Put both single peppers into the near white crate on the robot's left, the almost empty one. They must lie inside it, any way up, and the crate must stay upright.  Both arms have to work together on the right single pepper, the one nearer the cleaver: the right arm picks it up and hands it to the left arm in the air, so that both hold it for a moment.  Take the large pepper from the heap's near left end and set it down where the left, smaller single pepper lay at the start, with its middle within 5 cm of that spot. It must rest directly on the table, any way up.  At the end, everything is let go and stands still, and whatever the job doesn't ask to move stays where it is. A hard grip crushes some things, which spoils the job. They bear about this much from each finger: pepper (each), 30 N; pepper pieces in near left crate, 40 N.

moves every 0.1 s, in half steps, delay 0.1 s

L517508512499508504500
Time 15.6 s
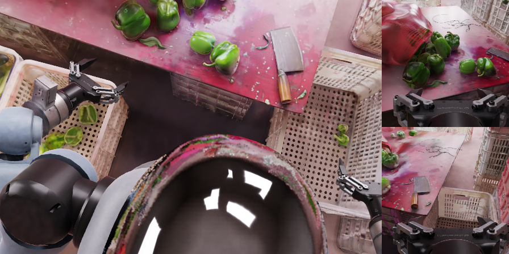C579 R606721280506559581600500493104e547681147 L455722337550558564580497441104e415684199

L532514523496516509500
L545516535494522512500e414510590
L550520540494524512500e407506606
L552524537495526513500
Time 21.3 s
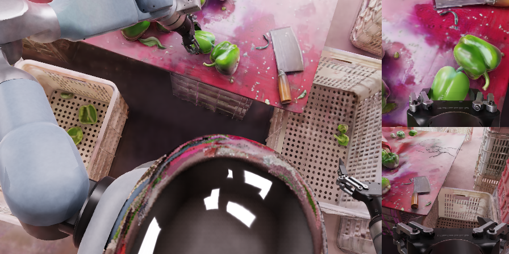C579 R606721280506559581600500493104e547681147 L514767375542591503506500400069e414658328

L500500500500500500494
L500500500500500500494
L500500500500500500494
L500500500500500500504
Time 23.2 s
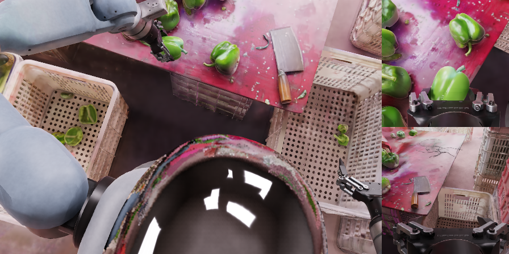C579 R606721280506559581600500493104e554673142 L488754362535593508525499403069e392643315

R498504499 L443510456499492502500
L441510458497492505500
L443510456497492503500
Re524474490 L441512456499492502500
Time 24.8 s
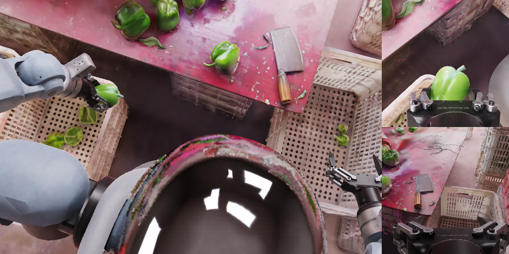C579 R599724286506561579600500492104e568669142 L438763328523597512550498413069e371627278

R449512545 L441514456499490502500
R449510547498500500500 L438516455497490505500
R451512544e561528535 L439516457497490505500e501470485
R451508544498498500500e570524537 L437518457497490505500e502470491
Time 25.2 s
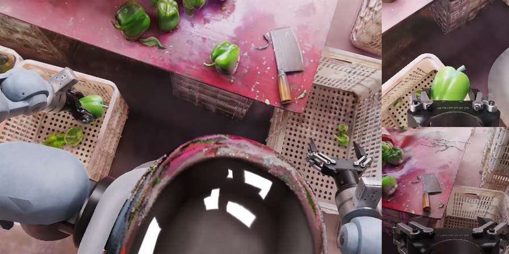C579 R591727294507563577600500492104e573676147 L429765321521597512555498417069e370623272

R450514540 L435522458497490507500
R450512542497498503500 L437524459497488507500
R454514541e588520562 L439526457497488505500
R456516539496498499500e598514570 L440530461497488505500
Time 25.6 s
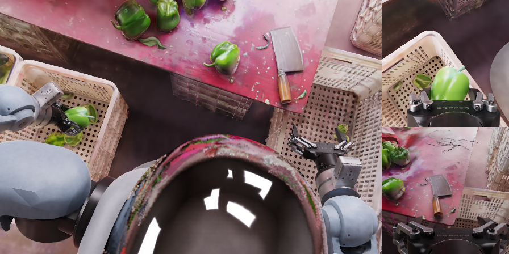C579 R580729304505565576600501492104e586684158 L416770312517598513562499422069e370619271

R453522536494498499500 L437534459497488505500
R453522537 L442538462497490505500
R457522537496500499500e556526584 L444540462497490505500
R459524534494500499500e556524590 L449544465497494505500
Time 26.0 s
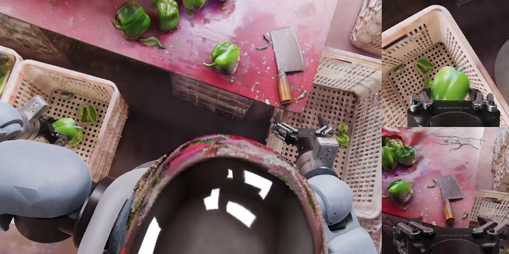C579 R571732312505566575600501493104e597689171 L406777306514598513568500426069e370619272

R459522536 L448548463
R459522536494500499500 L452554468
R461526534492502500500e522526587 L452556468
R465522537 L456560471
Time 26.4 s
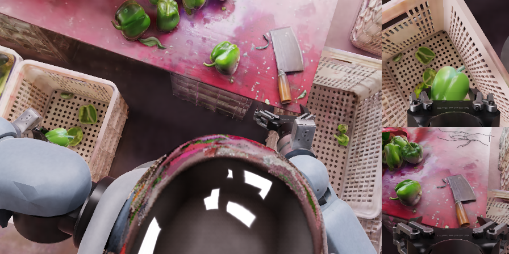C579 R561736320504569572600501493104e602696188 L398787300513598512569500428069e371624279

R463526535494502499500 L459562475
R463530533492502500500e499522574 L464564478
R465528535 L466566479
R466530532494502499500 L473568482
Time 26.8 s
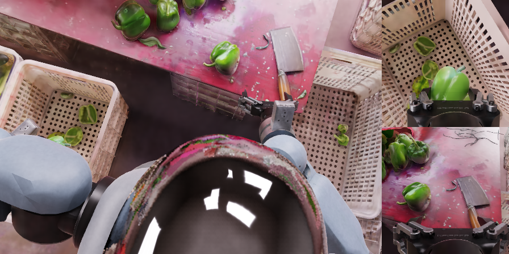C579 R552739329504570571600501494104e602702205 L392799296513598512569500428069e375635289

R466532530492502500500e486516565 L474570485
R466530532494502499500e489512566 L476570487e520572514
R468530532493502497500 L476570487e517572502
R468532530493502497500 L476570487
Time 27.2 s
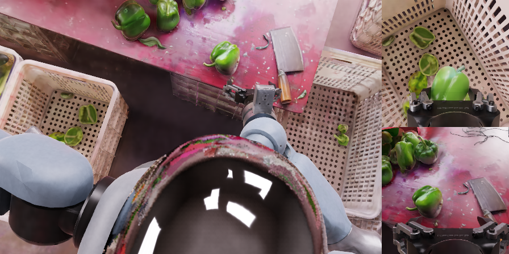C579 R541743338503572569600501494104e596707220 L388816294512599512569500428069e381651296

R468534530494502499500e485504561 L479570488
R469536528492504500500e492498565 L477568491
R472532531493504497500 L477568491
R473532527493502497500 L480570492
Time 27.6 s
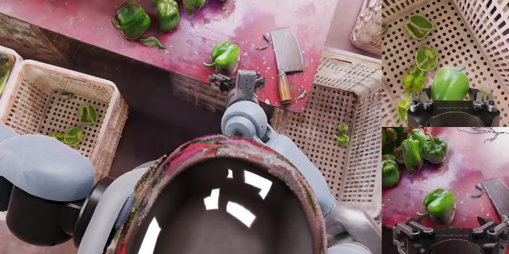C579 R533746345503574567600502494104e592708231 L386828292513599512569500428069e385664296

R481534523491504498500e492492553 L480570494
R496526509493504497500e516482543 L485540497e511542475
R510514500 L485534499e508534473
R516516488 L485540499
